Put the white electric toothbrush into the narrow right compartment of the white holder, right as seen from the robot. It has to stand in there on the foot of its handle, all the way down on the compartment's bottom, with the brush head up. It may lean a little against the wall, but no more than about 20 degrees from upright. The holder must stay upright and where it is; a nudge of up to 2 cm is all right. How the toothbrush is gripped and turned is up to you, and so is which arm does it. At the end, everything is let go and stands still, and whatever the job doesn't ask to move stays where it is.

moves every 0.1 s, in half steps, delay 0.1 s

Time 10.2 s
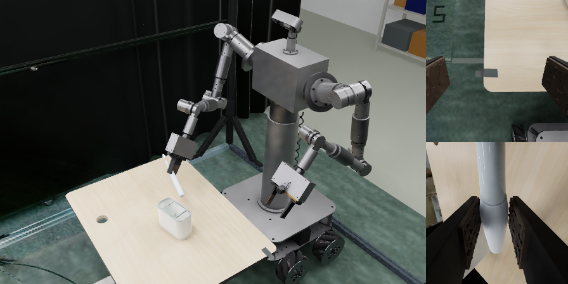C534 R451796631461574445547567557023e508775753 L556778551451580467444500583078e655774612

R501422455521456565490e483492474
R503418456521458565490e484492477
R506418458524462564490e484490477
R510418461524466564490e485490476
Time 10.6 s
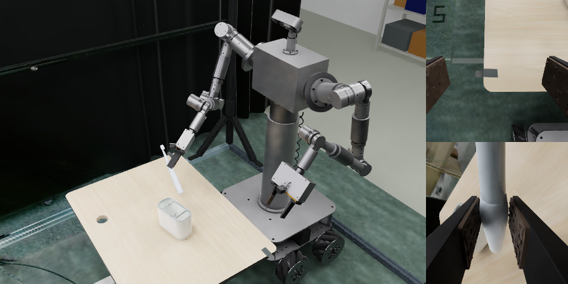C534 R451780622447561441491565575023e505773749 L556778551451580467444500583078e655774612

R513416463522468561490e486490478
R517420468521472558490e486492481
R517424471521476555490e488492482
R520430475519480551490e490492483
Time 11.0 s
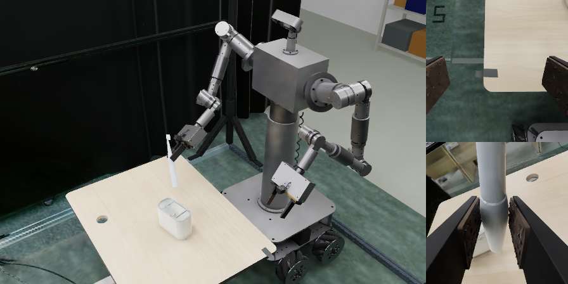C534 R454763615437545437449537578023e502771744 L556778551451580467444500583078e655774612

R519436479516484544490e490492486
R517446482513488538490e492494487
R513456487509490530490e494496491
R511468491507492522490e496496495
